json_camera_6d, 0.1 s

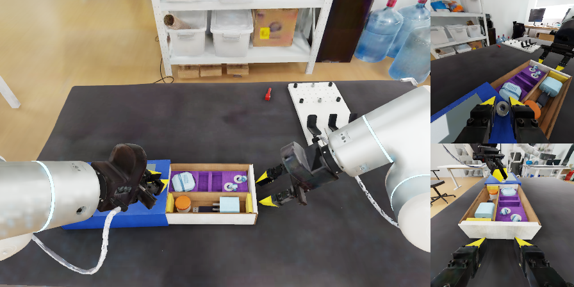R 116 116 660, -73 47 49, -3 -74 67, 49. L -124 85 625, 51 3 86, 74 50 -45, 22. Camera 595, -1 -67 -75
{"right": {"position": [0.116, 0.116, 0.660], "rotation": [-0.678, -0.480, -0.557, -0.027, -0.741, 0.671], "gripper": 0.049}, "left": {"position": [-0.124, 0.085, 0.625], "rotation": [0.441, -0.867, -0.231, 0.739, 0.497, -0.455], "gripper": 0.022}}

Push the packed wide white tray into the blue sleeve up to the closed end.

{"right": {"position": [0.086, 0.117, 0.661], "rotation": [-0.678, -0.477, -0.559, -0.033, -0.741, 0.671], "gripper": 0.050}, "left": {"position": [-0.124, 0.085, 0.625], "rotation": [0.441, -0.868, -0.230, 0.740, 0.496, -0.455], "gripper": 0.008}}
